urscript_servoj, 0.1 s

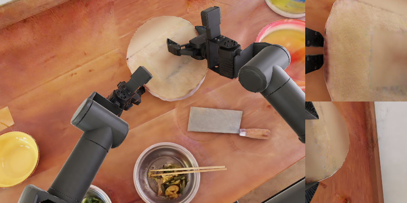R joints -16 -23 16 -96 -40 40 -13, 618 -191 153, 82 20 -54, 16 -98 -11, 108. L joints -37 20 -59 -78 7 40 -21, 534 -2 37, 43 -46 -78, -88 -42 -24, 16. Camera 178 85 893, 31 -12 -94, -37 -93 0
servoj([-0.2715, -0.4058, 0.2796, -1.6700, -0.6944, 0.7052, -0.2238]) # right
rq_move(0) # right
servoj([-0.6545, 0.3502, -1.0377, -1.3673, 0.1304, 0.6980, -0.3627]) # left
rq_move(218) # left

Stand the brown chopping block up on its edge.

servoj([-0.2732, -0.3899, 0.3035, -1.7041, -0.7108, 0.7283, -0.2173]) # right
rq_move(2) # right
servoj([-0.6468, 0.3416, -1.0232, -1.3829, 0.1416, 0.6585, -0.3592]) # left
